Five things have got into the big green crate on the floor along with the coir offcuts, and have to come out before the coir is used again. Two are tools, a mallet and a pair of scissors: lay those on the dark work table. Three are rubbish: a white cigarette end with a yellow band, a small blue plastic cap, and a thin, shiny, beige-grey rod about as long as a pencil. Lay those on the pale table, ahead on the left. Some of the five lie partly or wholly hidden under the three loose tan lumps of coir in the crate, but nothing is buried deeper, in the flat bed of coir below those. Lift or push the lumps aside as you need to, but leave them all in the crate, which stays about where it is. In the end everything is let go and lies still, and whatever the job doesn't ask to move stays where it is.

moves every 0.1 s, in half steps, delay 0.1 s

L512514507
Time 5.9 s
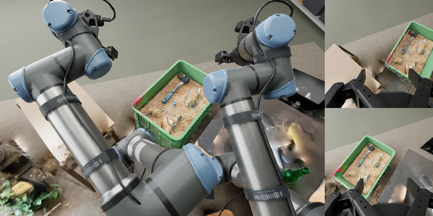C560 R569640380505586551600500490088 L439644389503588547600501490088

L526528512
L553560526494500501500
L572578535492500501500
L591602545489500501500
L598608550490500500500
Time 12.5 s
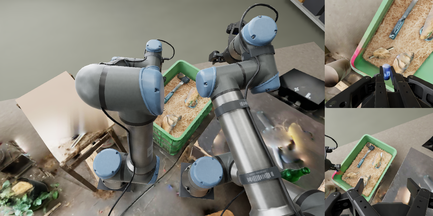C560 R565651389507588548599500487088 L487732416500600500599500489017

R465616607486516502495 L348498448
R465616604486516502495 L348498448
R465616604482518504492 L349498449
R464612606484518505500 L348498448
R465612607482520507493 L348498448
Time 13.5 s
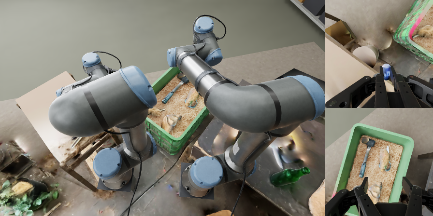C560 R550702436510597521592499460072 L419732393500600500599500489017

R469622600484520508494 L359502450
R469626592484520508500 L369506454
R474634583485518509493 L397530463
R473636578485518509500 L416550471
R476642570488516509493 L453566482
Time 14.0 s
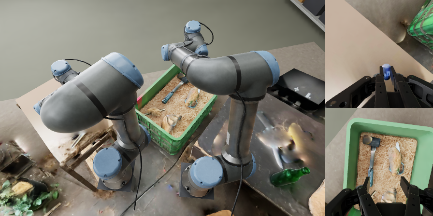C560 R543730457506600508585499447063 L390735383500600500599500489017

R478646564488514509500 L473566489
R484652551491512505494 L494552495
R485652546494510505500 L497536498
R490644530496506502500 L501516498
R493634525 L501508498
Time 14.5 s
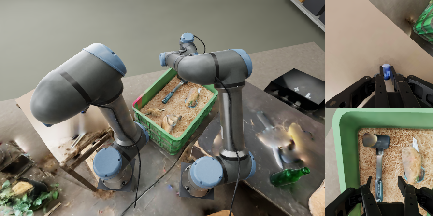C560 R539763470501600500579499439055 L385746382500600500599500489017

R497612513
R497598510
R499570504
R499554504
R499526502
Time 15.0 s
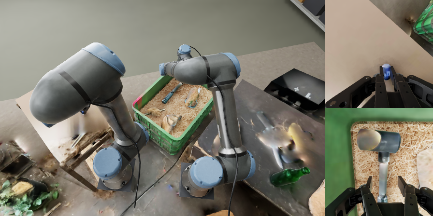C560 R538786472501600500579499438055 L386747382500600500599500489017

R499512502
hold
hold
R495520496500506500500 L500498500500500500522
R492538491500512500500 L500496500500500500522
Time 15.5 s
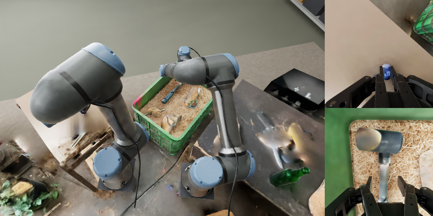C560 R538788473501600500578499438055 L386747382500600500599500489017

R495560491500510500500 L500476500500500500522
R498566493 L500456500500500500511
R500558497 L497426500
R500542500 L497412500
R500522500500502500460 L496416502
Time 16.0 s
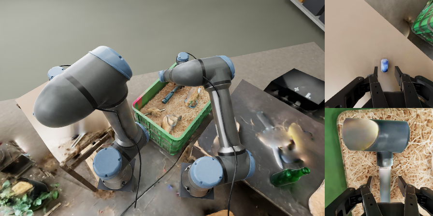C560 R537800471501600500575499434055 L386738381500600500599500489038

R500510500500502500460 L499432502
R500502500500502500460 L499464502
R500500500500500500462 L499484502
R500500500500500500471
R500500500500500500471
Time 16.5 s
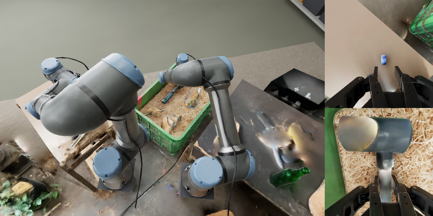C560 R537802471501600500575499434030 L386728381500600500599500489038

R500500500500500500471
hold
R500482500
R498464499
R498420496
R498388496
R496358495 L521502506499504502500
R496348495 L540504511497508500500
